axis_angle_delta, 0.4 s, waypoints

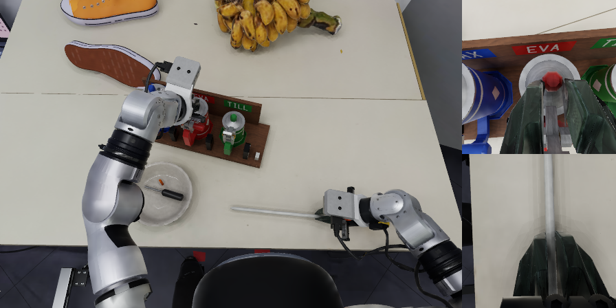R 201 -177 13, 9 61 -79, 99 -17 -2, 8. L 441 96 125, 58 -24 -78, -39 -92 0, 15. Camera 79 30 678, 39 -2 -92, -5 -100 0

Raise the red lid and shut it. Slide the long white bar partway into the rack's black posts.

right rotation: 0.48 0.12 0.87 0.2; gripper: 0.0
left position: -0.2 0.0 0.4; rotation: -0.41 -0.91 0.01 3.9; gripper: 0.0
